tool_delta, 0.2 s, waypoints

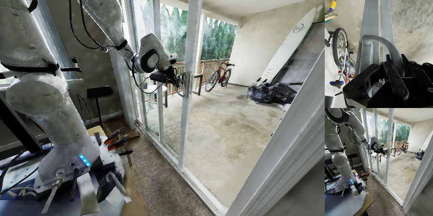R 93 185 706, 47 79 38, -63 0 78, 25. Camera 437, -1 45 89, 100 3 0

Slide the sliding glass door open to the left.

R497572501492500499475
